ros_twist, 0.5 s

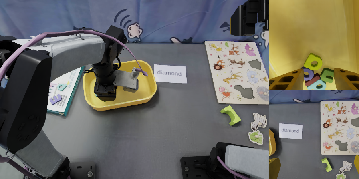R 273 -272 310, 47 0 -88, -1 -100 0, 94. L 260 85 34, -3 -5 -100, -100 7 3, 39. Camera -25 33 625, 44 -5 -90, -5 -100 3

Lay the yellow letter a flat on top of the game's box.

right_twist: {linear: {x: 0.000, y: 0.000, z: 0.000}, angular: {x: 0.00, y: 0.00, z: 0.00}}
right_gripper: {position: 0.094}
left_twist: {linear: {x: 0.001, y: -0.001, z: -0.027}, angular: {x: 0.00, y: 0.00, z: -0.01}}
left_gripper: {position: 0.038}
